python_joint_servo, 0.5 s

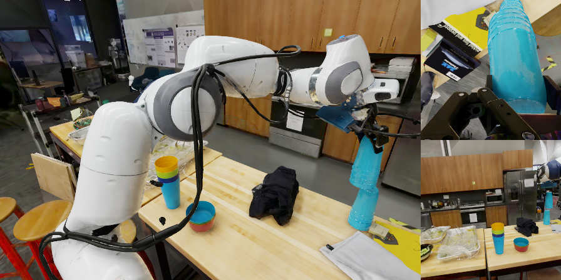R joints -9 24 -26 -82 -2 129 22, 655 -416 361, 24 -36 -90, 79 61 -3, 59. Camera -103 -337 706, 74 50 -45, 53 -84 -6
arm.servo_j([-0.153, 0.416, -0.452, -1.436, -0.030, 2.246, 0.383])
arm.gripper.move(0.059)

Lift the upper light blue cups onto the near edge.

arm.servo_j([0.013, -0.169, -0.446, -2.256, -0.483, 2.432, 0.889])
arm.gripper.move(0.020)
